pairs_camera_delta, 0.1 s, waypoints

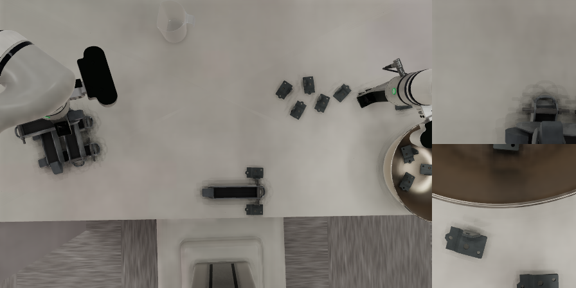R 354 -117 702, 4 -12 99, -89 44 9, 13. L -325 -54 633, -34 10 93, 28 96 0, 30. Camera 720, 0 -3 -100

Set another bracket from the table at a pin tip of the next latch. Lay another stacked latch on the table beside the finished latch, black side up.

R: position x=+0 y=+0 z=-3 rotation rx=-0.1 ry=-0.3 rz=+0.1 grip=-6 | L: position x=+15 y=-2 z=-38 rotation rx=+0.3 ry=-0.2 rz=-0.1 grip=-30
